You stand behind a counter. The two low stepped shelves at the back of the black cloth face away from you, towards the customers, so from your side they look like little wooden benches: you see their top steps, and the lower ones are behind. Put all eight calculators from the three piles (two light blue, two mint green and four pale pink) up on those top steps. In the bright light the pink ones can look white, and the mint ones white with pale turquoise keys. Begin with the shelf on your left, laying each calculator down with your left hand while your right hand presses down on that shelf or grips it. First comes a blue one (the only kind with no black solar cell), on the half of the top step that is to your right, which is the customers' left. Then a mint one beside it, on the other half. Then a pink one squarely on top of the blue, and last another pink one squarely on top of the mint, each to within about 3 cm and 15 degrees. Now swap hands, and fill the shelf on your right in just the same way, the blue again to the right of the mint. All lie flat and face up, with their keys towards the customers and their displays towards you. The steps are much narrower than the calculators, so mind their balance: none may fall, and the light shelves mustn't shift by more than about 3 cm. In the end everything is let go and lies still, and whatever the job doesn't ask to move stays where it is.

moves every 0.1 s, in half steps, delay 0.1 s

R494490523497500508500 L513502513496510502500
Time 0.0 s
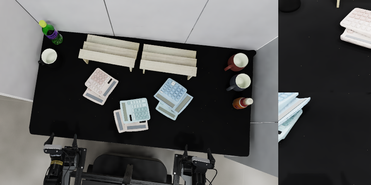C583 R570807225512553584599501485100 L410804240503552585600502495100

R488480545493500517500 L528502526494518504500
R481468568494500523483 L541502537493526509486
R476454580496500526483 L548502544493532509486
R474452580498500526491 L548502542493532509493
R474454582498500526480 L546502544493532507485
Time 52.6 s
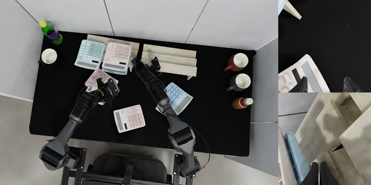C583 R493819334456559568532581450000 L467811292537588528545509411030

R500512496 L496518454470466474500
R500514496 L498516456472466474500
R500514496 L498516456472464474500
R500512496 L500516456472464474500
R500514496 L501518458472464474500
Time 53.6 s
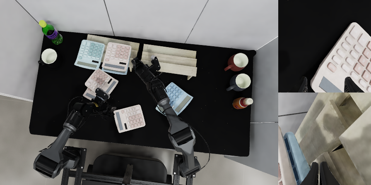C583 R493819334456559568532581450000 L465823273552585511576460448030

R500514496 L501516460472464476500
R500514496 L501516460472464476500
R500512496 L501518462472464476500
R500512496 L503518462472464476500
R500514496 L503516464472466478500
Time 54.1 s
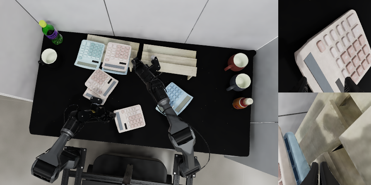C583 R493819334456559568532581450000 L465829264561579508578442478030

R500514496 L502508478481476483500
R500512496 L503504482485478485500
R500512496 L503504484487480487500
R500514496 L503506482487480487500
R500514496 L503504486487484489500
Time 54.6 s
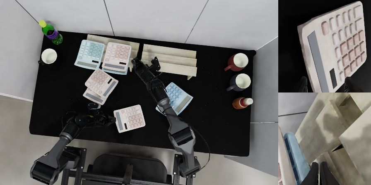C583 R493819334456559568532581450000 L465833257567574508574433503030

R500512496 L503502488489486491500
R500512496 L503500490491486491500
R500512496 L503502488491486491500
R500512496 L503502490491486491500
R500514496 L502500494493490493500
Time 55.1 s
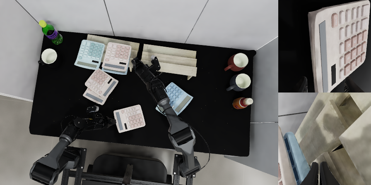C583 R493819334456559568532581450000 L465835255569572509570431515030

R500512496 L502494498498494494500
R500512496 L502492500
R500512496 L502492500
R500514496 L502492502
R500512496 L502492502
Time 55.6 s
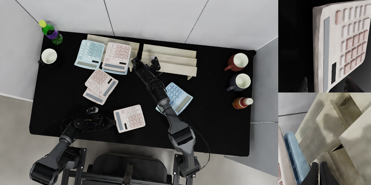C583 R493819334456559568532581450000 L465836254570571509569430519030

R500514496 L502494502
R500514496 L502496500
R500512496
R500512496
R500514496
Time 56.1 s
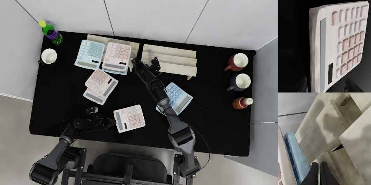C583 R493819334456559568532581450000 L465835254571570510568429519030

R500512496
R500512496 L512518503
R500514496 L521532506
R500512496 L525540508
R500512496 L523538508
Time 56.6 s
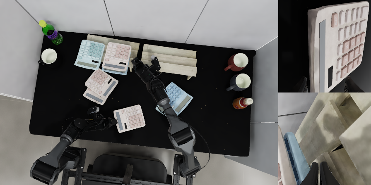C583 R493819334456559568532581450000 L468838255571569510567428519030

R500512496 L519532507502500502500
R500514496 L516528503
R500512496 L514526501
R500512496 L512524501
R500512496 L510524499
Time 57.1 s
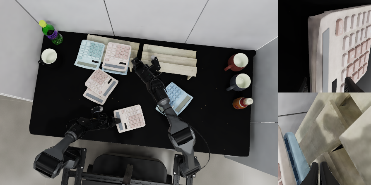C583 R493819334456559568532581450000 L471842256572569511567428518030

R500512496 L510524499
R500512496 L506518498
R500512496 L502514496
R500512496 L498514494
R500514496 L498512494498502504470
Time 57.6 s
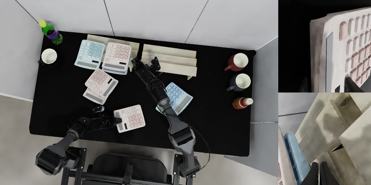C583 R493819334456559568532581450000 L472844256572569512567428518030

R500512496 L500510496498502504470
R500512496 L500510498498502504485
R500512496 L500508498498502502486
R500512496 L500508498498502502486
R500512496 L500508498
R500512496 L500508496
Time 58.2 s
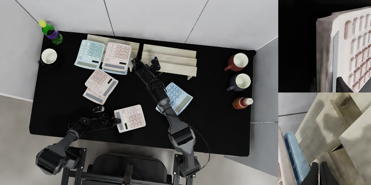C583 R493819334456559568532581450000 L472845256571569511567428518015

R500514496 L500506498
R500512496 L500506496
R500512496 L498504496
R500514496 L498504498
R500512496 L498504498
R500512496 L498504498
R500512496 L498492498
R500512496 L498482500
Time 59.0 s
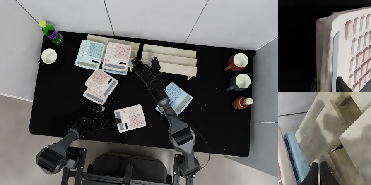C583 R493819334456559568532581450000 L472845256571569511567428518015

R500512496 L488450525500498498490
R500512496 L478416550502498494490
R500514496 L468390573503494492490
R500514496 L463372583505494490490
R500514496 L450368576509488491490
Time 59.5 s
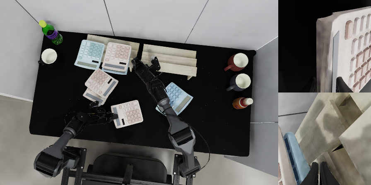C583 R493819334456559568532581450000 L467834266570570511568429520015

R500512496 L439366567514484495490
R500512496 L426368548518474501490
R500512496 L418370533520466504490
R500514496 L415382515519460507490
R500514496 L416392505519456509490
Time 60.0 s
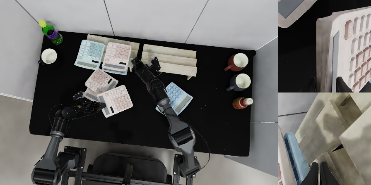C583 R493819334456559568532581450000 L451813276563571530567430525015

R500512496 L418400505517454509490
R500512496 L418400507517452507490
R500514496 L414398523514450505490
R500512496 L408394533512450503490
R500512496 L419408547508456501490
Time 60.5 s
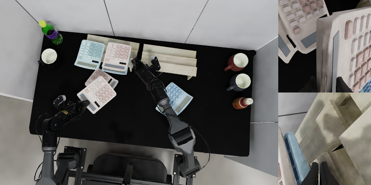C583 R493819334456559568532581450000 L433797279544574551561434543015

R500514496 L432422554506462498490
R500514496 L441436559502466496490
R500512496 L461452541502476496490
R500512496 L476462550502478496490
R500514496 L487470563500476494490
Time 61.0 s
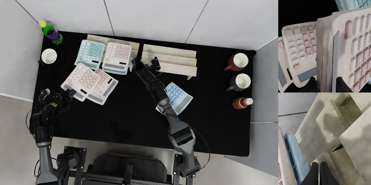C583 R493819334456559568532581450000 L422790290531575558551435557015

R500512496 L488472581497472492490
R500512496 L493470561503478492490
R500512496 L503474562505478492490
R500514496 L516480569507480491490
R500514496 L523484582507476489490
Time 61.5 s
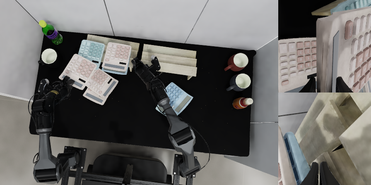C583 R493819334456559568532581450000 L422792303525579556540439568015

R500512496 L517480565509480491490
R500512496 L521482563509482491490
R500514496 L527484562511484491490
R500512496 L529486564513484491490
R500512496 L527484556513486491490
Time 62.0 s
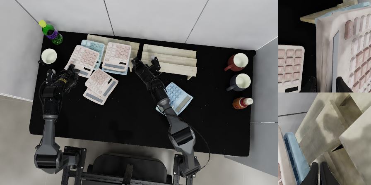C583 R493819333456559568532581450000 L427798316522580556529440574015

R500512496 L517474541513490491490
R500514496 L515470533513492493490
R500514496 L512468529513492493490
R500512496 L512468529513492493490
R500512496 L510468527513492493490
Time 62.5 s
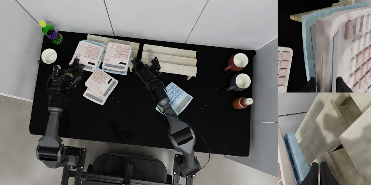C583 R493819333456559568532581450000 L430802321521579557523439576015

R500514496 L510466523514494495490
R500512496 L510466523514494495490
R500512496 L510464521514494495490
R500512496 L510464521515494493490
R500512496 L508462519513496493490
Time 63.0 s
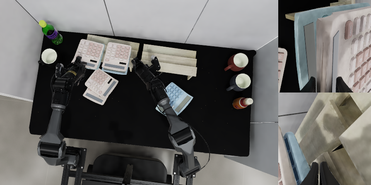C583 R493819333456559568532581450000 L432804324520579558520439577015

R500514496 L503460516514498495490
R500514496 L501458510514498495490
R500512496 L501456508514498497490
R500512496 L501456508514498497490
R500514496 L501456508514498497490
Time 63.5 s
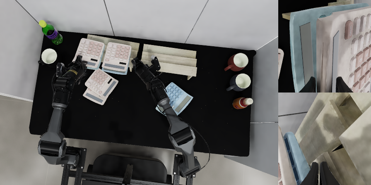C583 R493819333456559568532581450000 L433804325520579558520438576015

R500512496 L500460506512498497490
R500514496 L500468504510500497490
R500512496 L500480502
R500512496 L500492500
R500512496
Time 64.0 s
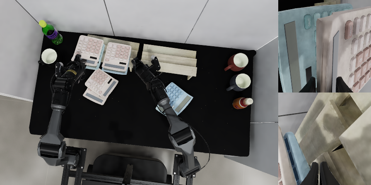C583 R493819333456559568532581450000 L433799327520575563518434573015

R500512496
R500512496
R500512496
R500512496
R500512496
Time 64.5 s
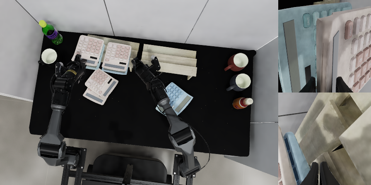C583 R493819333456559568532581450000 L433799326521575563518434573015

R500512496
R500512496 L504518502
R500512496 L510530503500498498490
R500514496 L510536503
R500512496 L510538501500496498490
R500514496 L508536501
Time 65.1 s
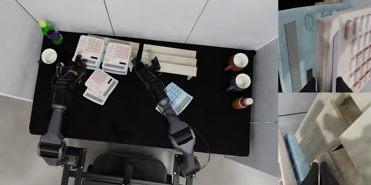C583 R493819333456559568532581450000 L434803327520574564518433572015

R500514496 L506534502
R500512496 L506530502
R500512496 L504530502
R500512496 L506532500498498498490
R500512496 L504532500
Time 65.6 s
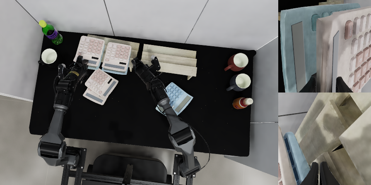C583 R493819333456559568532581450000 L434806327520573566516432571015

R500512496 L506528498
R500514496 L506524498
R500514496 L506520500
R500512496 L506518500
R500512496 L506516498496500500514
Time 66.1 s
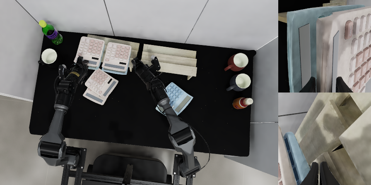C583 R493819333456559568532581450000 L434808327520572566515431571015

R500514496 L506518498496500500509
R500512496 L506518498496500500506
R500512496 L504518496
R500514496 L502518496
R500512496 L500516496
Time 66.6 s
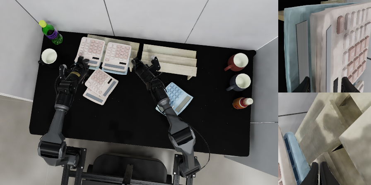C583 R493819333456559568532581450000 L434808328520572567514431571024

R500512496 L500512496
R500514496 L500506498
R500512496
R500512496
R500514496
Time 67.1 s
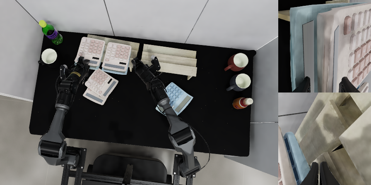C583 R493819333456559568532581450000 L435809328520573565514432572024

R500512496
R500512496
R500514496
R500512496 L498496494
R500514496 L497490488
R500512496 L494482480
R500512496 L492474475
R500514496 L497460468
R500514496 L505448463
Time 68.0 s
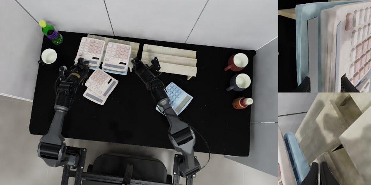C583 R493819333456559568532581450000 L434807324520574564516433573024

R500498498 L530444472502502498509
R500484500500500498500 L553446484504504496509
R500472500 L568448495506506494515
R500462502 L572450498507504493511
R510440495 L574454502507504493516
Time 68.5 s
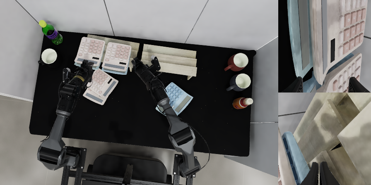C583 R493819333457562566533579448000 L445797320524573564516432572042

R519418490506498502500 L577460506506504494511
R538412479510496503514 L571468506506504496515
R556406473515496507508 L563474507506504496511
R570400472519496509500 L557476507508502495506
R551408490521498508500 L537482507506502496500
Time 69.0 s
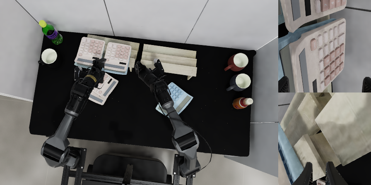C583 R500815323456568559538574444007 L459792321528571565517430569063

R551416488521498506505 L537482505506502496511
R559424481519498507506 L543480507506502498510
R568426470516498505500 L555476508506502498505
R553426488516500505500 L539482507506502498500
R553434488516500505506 L539482507506502496511
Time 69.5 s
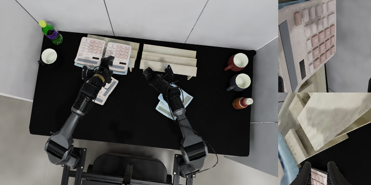C583 R509812316453568556539573444012 L467790322530569566517428568073

R561444479516498503506 L543482509506502496511
R574450470514498503500 L555478510508502495505
R553446488516500503500 L539484505506502498500
R553448490516500503507 L539486507506502498511
R561454483516498503507 L543488511506502498511
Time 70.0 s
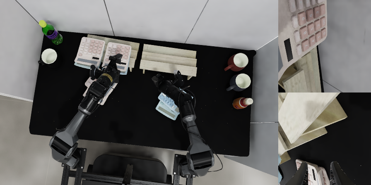C583 R520812307451570552541572443019 L476788323532567567516426566086

R572462472514496503500 L555488514506502498505
R555458488516500501500 L539490509
R553460490516500501507 L539494511504502500506
R563464485516500501507 L543496513504502500506
R574470474514498501500 L553496516506502500500
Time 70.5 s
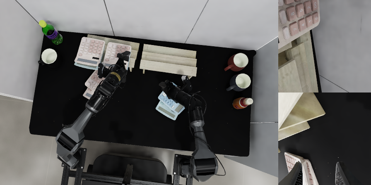C583 R531815298447570548542570443030 L486788325533566568517425564099

R555466488516500499500 L537496509
R553468488516500499500 L537500511
R561472483516500499500 L541502515506502498500
R572478474516498499500 L552504518506502500500
R555474490516500497500 L537502513
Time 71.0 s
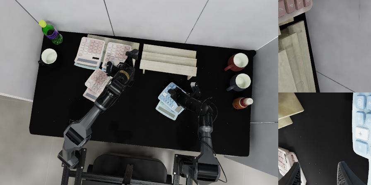C583 R541817290445571544543570442030 L495789327533565569518424563099

R555478490516498497500 L531508514506502500500
R563482485516498497500 L530514520508504499500
R574490474516498497500 L538520527510506501500
R555482490516500495500 L532510522510504499500
R553490490516498495500 L526508520510506499500
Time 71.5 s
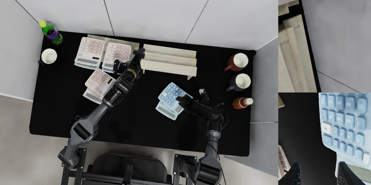C583 R551821281441570540544569443030 L502795330533565569521424561099

R557496489516498495500 L522506522510508499500
R561504485516496495500 L522506524512508499500
R556504492514498495500 L520506524512508499500
R544506500514498495500 L514506523510508499500
R535508509514498495500 L508500523510508499500
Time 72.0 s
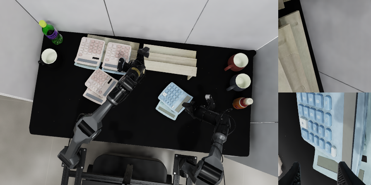C583 R559825274438569538545571445030 L506801333534563570524422558099

R531508514514498495500 L504498522510506499500
R527504516514500495500 L504496520510506497500
R528500518514502495500 L501494518508504497500
R526498518511502493500 L499498516508504499500
R528498518511502493500 L501502514506504500500
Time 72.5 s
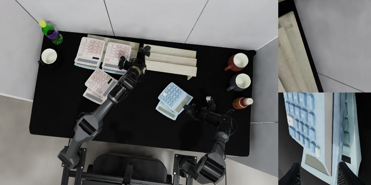C583 R561830272435567535545572447030 L507803336536561571527421555099

R528498518511502493500 L501500514506504500500
R526498518511502493500 L499500514506504500500
R524492520513504493500 L499496512506504498500
R522488522513504491500 L499492510506502498500
R522486524513506491500 L499492508
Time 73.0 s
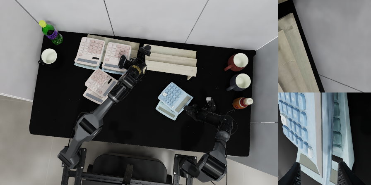C583 R561832271433566534545573448030 L507804337537560571528420553099

R522484524511506491500 L498490506
R522484524511506491500 L500490506
R522486522511506491500 L498492506
R520488520509504491500 L498492504
R513490513507504493500 L498494502
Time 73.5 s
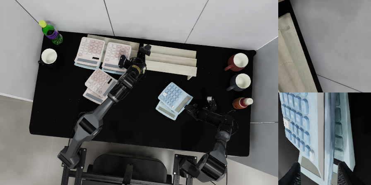C583 R563831273435566538546573450030 L507804338537559572527419552099

R507494507 L498496500
R502498502
R502500500
L500494500
L500494500
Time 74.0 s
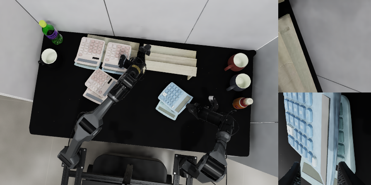C583 R564830274437567540547573451030 L507804338537559572528419552099

L500494500
L500496500
L500496500
L500496500
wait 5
R489520509 L500514500
R481538518 L500526502
R478548522 L502534504
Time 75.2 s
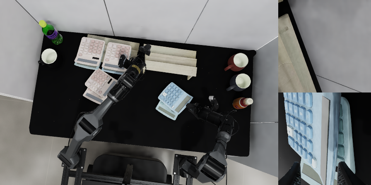C583 R564831275437567540547574451030 L507804338538559572528419552099

R479542516 L502530506
R479536510494500502500 L500524504502500498500
R479532508494500502500 L500524502
R478532506494500504500 L500522502
R480530502 L500520502502498500500
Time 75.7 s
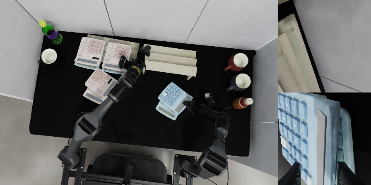C583 R561837279437567540547574451030 L507809339538558572528419551099

R484526499 L498520502504498500500
R486522499 L500524500
R490520497 L502530500
R492518495 L502536498
R493516493 L502540498
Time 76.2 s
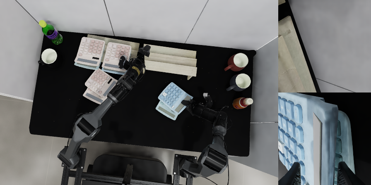C583 R560839280437566541546574451030 L507808339539555574526416548099

R493514493496500500470 L502538496
R494512494496500500470 L502538496494500502500
R494512494496500502484 L500540496492500505500
R494512494496500502486 L500538496492500505500
R494510494496500500486 L500538496492500505500
